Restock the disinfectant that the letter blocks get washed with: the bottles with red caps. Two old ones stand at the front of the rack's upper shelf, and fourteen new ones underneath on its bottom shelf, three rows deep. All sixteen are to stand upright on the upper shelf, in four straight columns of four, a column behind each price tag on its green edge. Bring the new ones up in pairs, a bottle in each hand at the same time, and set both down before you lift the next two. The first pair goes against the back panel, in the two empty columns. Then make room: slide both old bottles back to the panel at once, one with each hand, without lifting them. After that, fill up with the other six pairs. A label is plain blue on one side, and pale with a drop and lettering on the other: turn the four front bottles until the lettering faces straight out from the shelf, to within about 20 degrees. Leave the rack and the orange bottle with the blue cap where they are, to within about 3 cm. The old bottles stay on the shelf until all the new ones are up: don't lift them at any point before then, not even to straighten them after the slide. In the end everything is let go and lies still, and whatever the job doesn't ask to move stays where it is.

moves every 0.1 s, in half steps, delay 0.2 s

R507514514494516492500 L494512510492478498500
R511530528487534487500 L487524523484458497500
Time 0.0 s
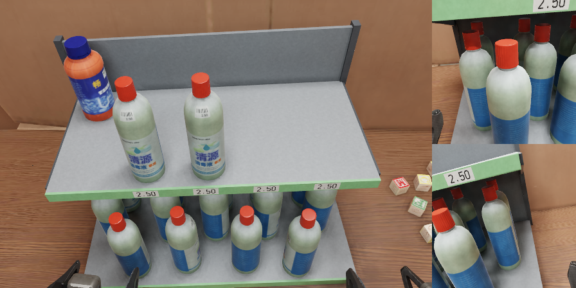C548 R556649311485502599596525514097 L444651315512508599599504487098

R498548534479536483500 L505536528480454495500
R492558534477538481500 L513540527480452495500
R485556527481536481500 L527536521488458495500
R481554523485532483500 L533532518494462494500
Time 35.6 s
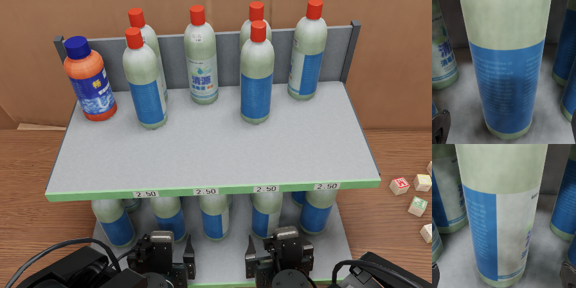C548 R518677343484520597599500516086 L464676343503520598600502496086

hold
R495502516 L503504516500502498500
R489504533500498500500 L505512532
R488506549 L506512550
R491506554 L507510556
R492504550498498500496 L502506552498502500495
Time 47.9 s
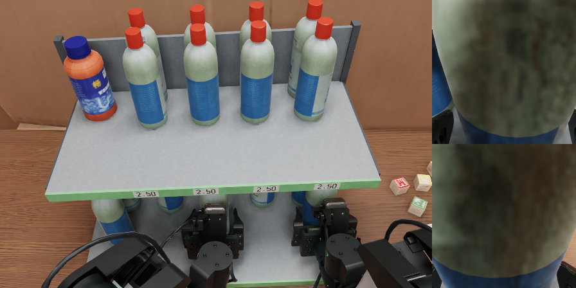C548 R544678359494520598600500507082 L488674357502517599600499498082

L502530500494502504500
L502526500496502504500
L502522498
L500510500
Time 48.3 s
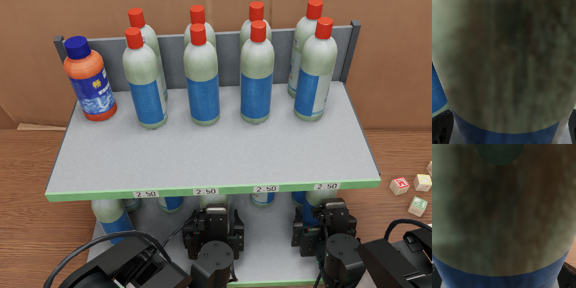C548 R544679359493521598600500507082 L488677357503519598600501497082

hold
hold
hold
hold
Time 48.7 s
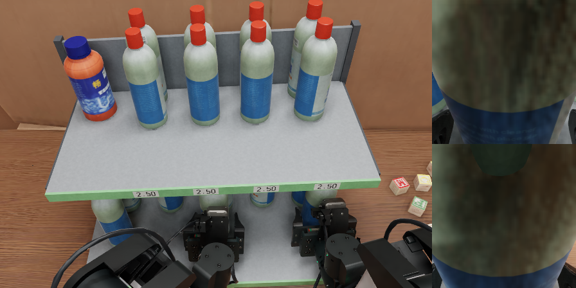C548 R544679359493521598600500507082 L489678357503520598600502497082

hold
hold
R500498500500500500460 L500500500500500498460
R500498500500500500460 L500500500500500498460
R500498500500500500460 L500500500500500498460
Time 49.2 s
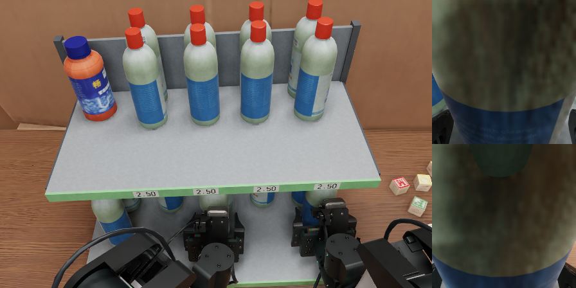C548 R544679359494521598600500507061 L489678357503520598600502497061

R498498500500500500460 L500500500500500500460
R498498500500500500460 L500500500500500500460
R498498500500500500460 L500500500500500500460
R500460506510504504490 L498462504506496494490
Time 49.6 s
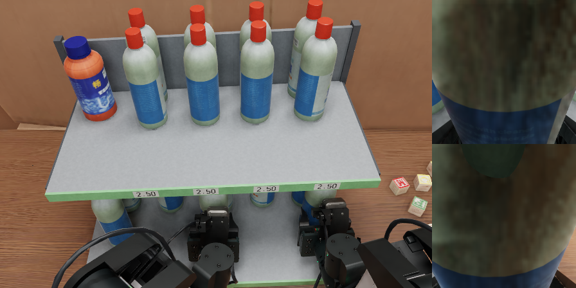C548 R544679359493521598600500507057 L489678357503520598600502496057

R505422514518506505490 L496424508514492489490
R505430480518514505490 L495432476513490487490
R508436448518522507490 L491440444513488487490
R506446412518528509490 L488446414513486487490
R503450396516530509490 L493446398513488485490
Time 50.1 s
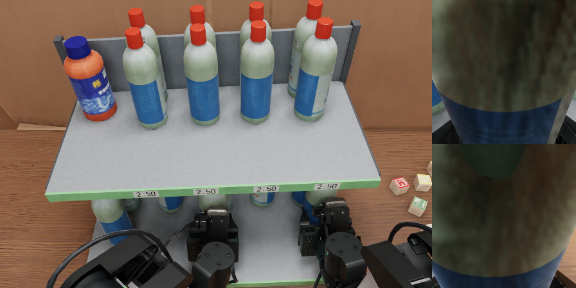C548 R545678356497521598600499504057 L487678354501521598600503498057

R503436396517528511490 L493434396513490485490
R507422398519528511490 L489422398513490485490
R508398416519524513490 L488398412513492485490
R507386430519522513490 L486380425515494483490
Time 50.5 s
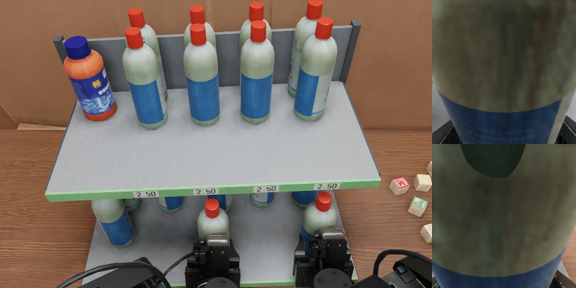C548 R540676338502522597600498499057 L489676336503522598600504496057

R510366447521518517490 L485362443515494481490
R508356460523514519490 L484358453515494481490
R511346469523510519490 L482350465513498481490
R501326482525506519490 L487338471515500479490
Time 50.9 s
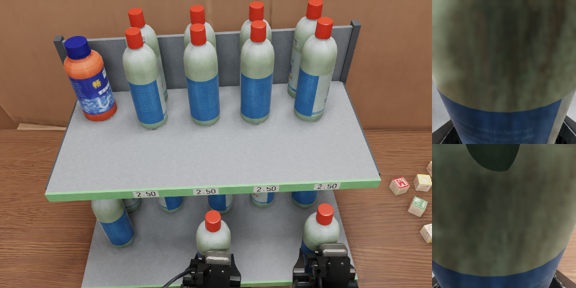C548 R539665326504525597600495497057 L488662325506522597600506492057

R496290492527500523490 L493308482515504475490
R496268496529498523490 L499282488517510473490
R496260504527492523490 L498270498517514473490
R496262510525488519490 L498270506517518475490
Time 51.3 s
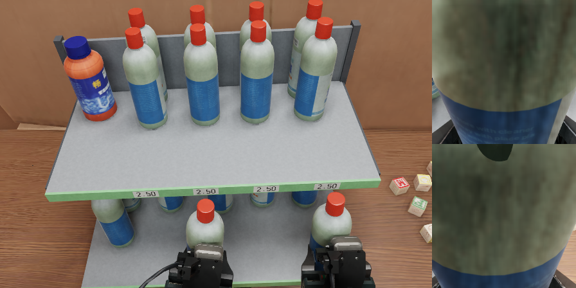C548 R539645323502526597600495499057 L486643321510524597599508488057

R497280530523486515490 L493286530517518479490
R498292546523484513490 L492300546517520483490
R498336578520486509490 L493334574517518487490
R493374600518486505490 L503368598518518491490
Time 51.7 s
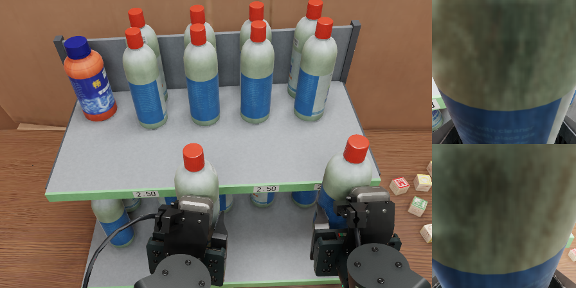C548 R539615328496521598600500504057 L485615327518521596598501481057

R494414624518488503490 L508414622514516495490
R494430638518490503490 L508434636514514495490
R498434636520494505490 L514438633516510493490
R500430628522496505490 L518430625520506493490
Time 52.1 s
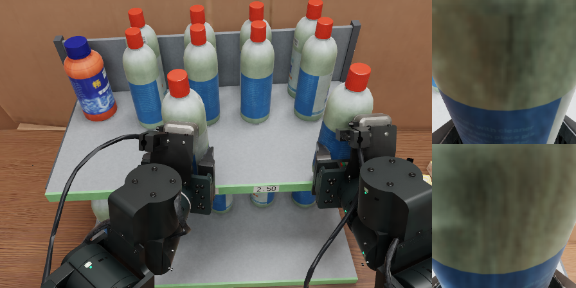C548 R540609353493522597600500507057 L483608353518521596598501481057

R500440596524498505490 L516438591522506491490
R503450568524500505490 L511450562524504491490
R506470534518500503490 L503470528518502493490
R505484516512502503490 L502486510512502497490
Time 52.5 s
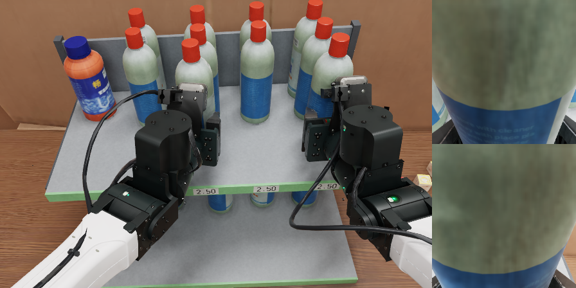C548 R539614369493522597600500507057 L485613369519521596598500480057

R500492504508502502490 L504500496504502500490
R496508498504500500490 L508518490500502502490
R496508496504500500522 L506508490502502502523
R498506496502502500522 L506504490500502502523
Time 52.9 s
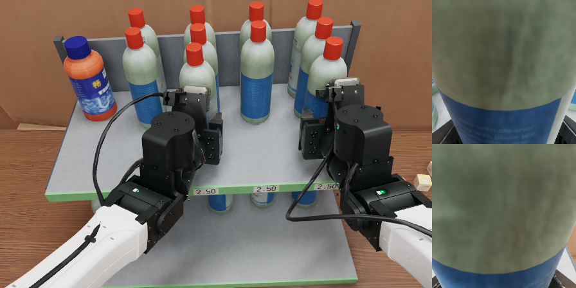C548 R539617372493522597600500508057 L485616372520520596598500480057

R500506496502502500518 L506504490500502502518
R504512496 L506506490
R504512496 L506508490
R504514494 L506508490
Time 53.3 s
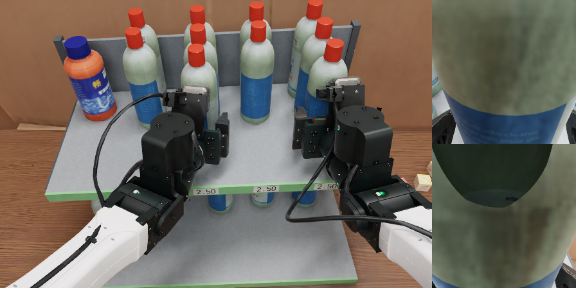C548 R539615372493520598600500508078 L485616372520519596598500480078

R504514494 L502506490
R504508496 L500502492
L500496494
R500496498 L500492494
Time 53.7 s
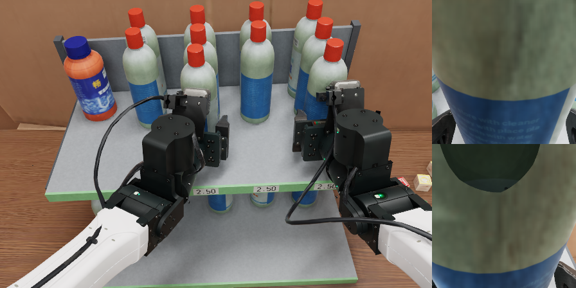C548 R540618372493521597600500507078 L485618371520521596598501480078

R500496496 L500490496
R498496496 L500490496
R498494498 L500490496
R498492498 L502494498
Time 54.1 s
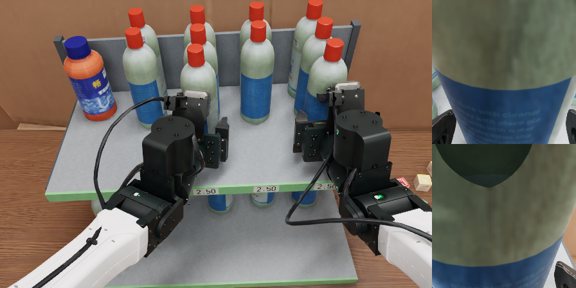C548 R540618372494521598600500506078 L485617371520520596598501480078

R498492498
R498494498
R498494498
hold
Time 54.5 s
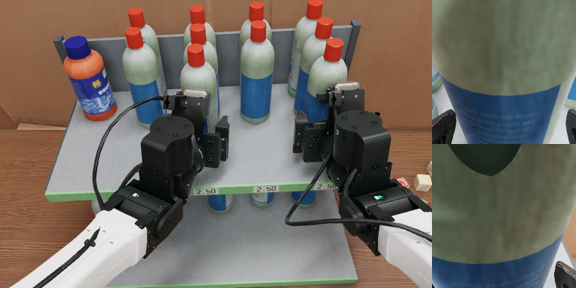C548 R540618371494521598600500506078 L485617371520520596598501479078

hold
hold
R505500474 L491500474500496500500
R509500446500504500500 L482500449500494500500
R514502405502506500500 L464502412500488500500
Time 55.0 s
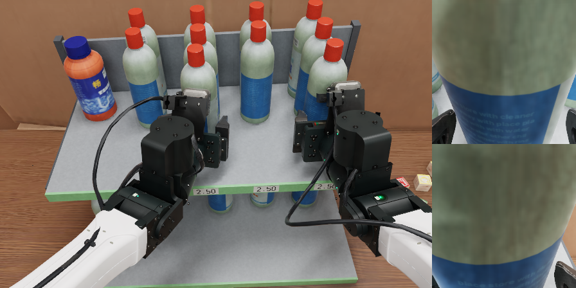C548 R540617370494521598600500506078 L485617370520520596598501479078

R519508381502510500500 L447502390502482498500
R522530369504512500500 L432516377502478498500
R522546369504512500500 L424530373502474498500
R517570391504510500505 L423550387500474498500
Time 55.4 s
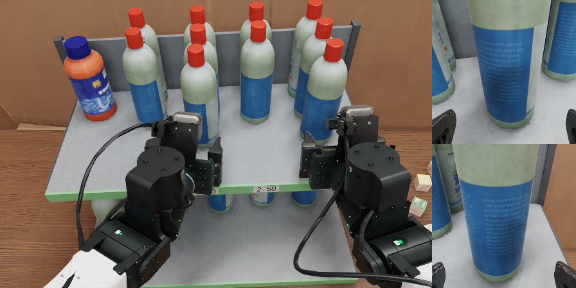C548 R541617351495517598600499505078 L480616352517518597598502482078

R512580415506508502505 L425560403500474498500
R506610454502506500505 L427584433498480500506
R503632482498502500500 L428602455496484500506
R501648512492500498500 L431614483496488500505
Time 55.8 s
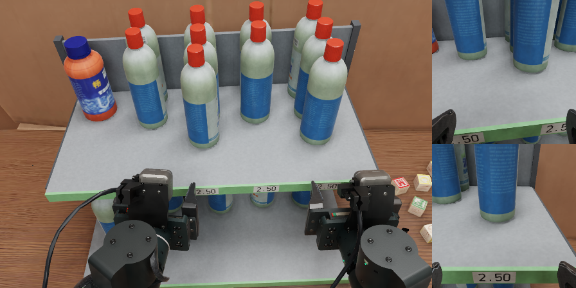C548 R541627334496509599600500504084 L469624333509515598600501491081

R497658530486498495500 L434616503494492500500
R498658548482496493500 L437622519492496502500
R501654556482494493500 L443626525490502502500
R501646568480492495500 L445634529484504505500
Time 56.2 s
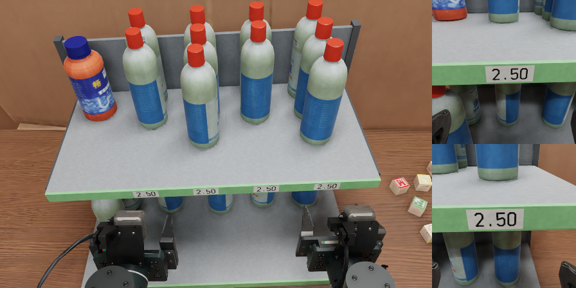C548 R541646338496506600600502504085 L457640331501512599600499500086

R499642574480490493500 L447642528478506507500
R498614586482490495500 L447636526478508505500
R495582598488490499500 L447630524478508503500
R500558594492492500505 L449622518478504503500
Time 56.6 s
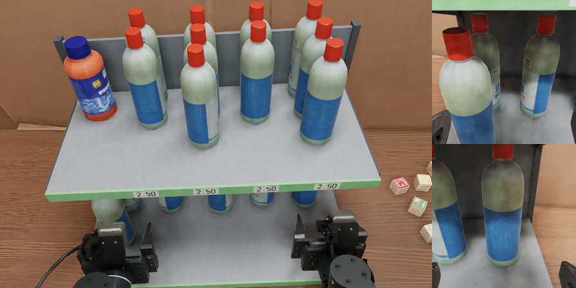C548 R542669349496516599600500504085 L444658338496514599600499504086

R504550588494496500505 L449612514480498501500
R503536558494496498500 L468578505484500501500
R501530530494496498500 L486550501488502501500
R503522514496496498500 L498516502496504500500
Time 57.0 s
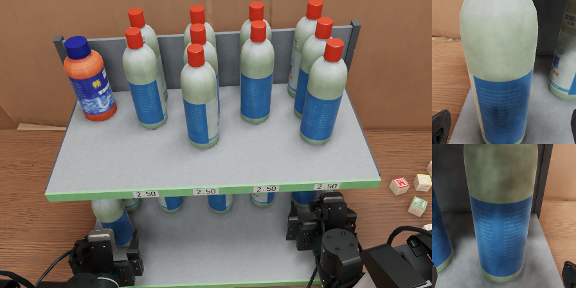C548 R543675362495518598600500505089 L435674340493522597600501507086

R503522512 L498514502
R503520512 L496514500
R503518512 L496514500
R502512510 L496512500
